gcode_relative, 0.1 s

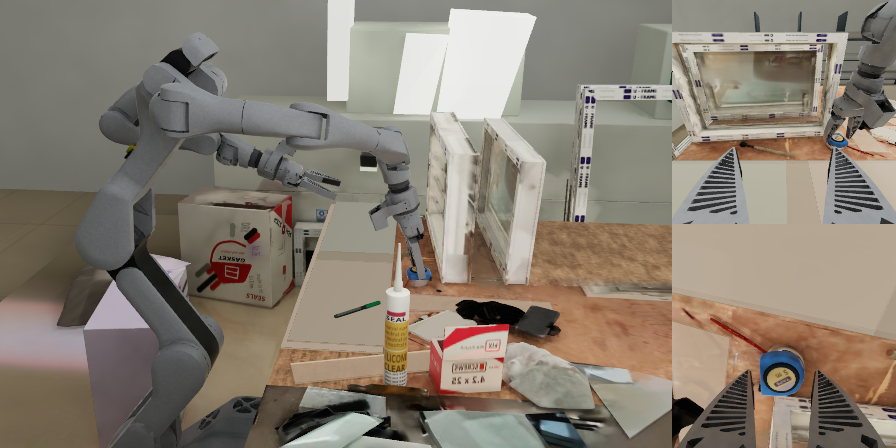R 591 64 46, 25 5 -97, -20 98 0, 81. L 340 257 207, 94 0 -35, 0 -100 -1, 119. Camera 544 -1768 840, -9 93 -34, 100 10 0

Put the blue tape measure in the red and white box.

T1 G91 G1 X0.7 Y0.0 Z-2.2 A0.0 B0.0 C0.0 S82.1
